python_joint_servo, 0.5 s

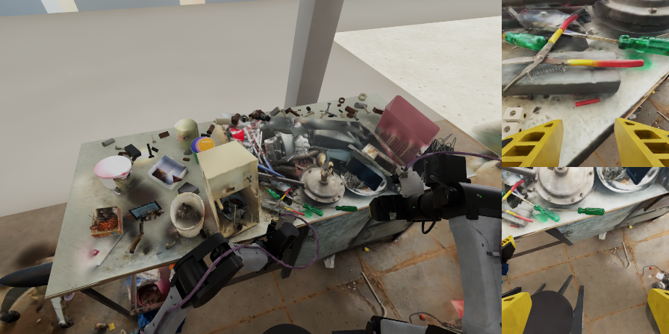R joints -12 76 97 -83 -5 -12, 273 -354 302, 47 -1 -88, 1 -100 1, 94. L joints -55 128 72 22 -27 -17, 379 -100 33, 80 -35 -49, -40 -92 0, 42. Camera -61 63 856, 67 -4 -74, -4 -100 2
right.servo_j([-0.217, 1.335, 1.694, -1.448, -0.093, -0.202])
right.gripper.move(0.094)
left.servo_j([-0.960, 2.228, 1.253, 0.392, -0.471, -0.296])
left.gripper.move(0.042)

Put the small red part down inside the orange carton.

left.servo_j([-0.955, 2.243, 1.266, 0.408, -0.468, -0.290])
left.gripper.move(0.041)
